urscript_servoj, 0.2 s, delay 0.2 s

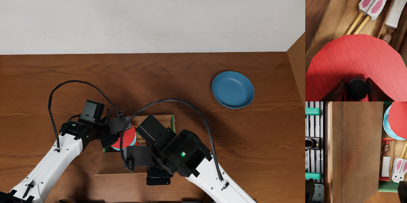R joints 46 81 91 -87 -12 -43, 159 -36 258, -1 30 -95, 100 2 0, 89. L joints -19 86 57 -40 24 45, 293 87 115, 19 -47 -86, -93 -37 0, 22. Camera 78 -32 896, 41 -2 -91, -2 -100 1
servoj([0.8106, 1.4154, 1.5800, -1.5107, -0.2156, -0.7568]) # right
rq_move(6) # right
servoj([-0.3307, 1.5078, 1.0027, -0.7068, 0.4162, 0.7859]) # left
rq_move(195) # left

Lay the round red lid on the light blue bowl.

servoj([-0.3328, 1.5348, 0.9264, -0.6033, 0.4120, 0.7805]) # left
rq_move(255) # left
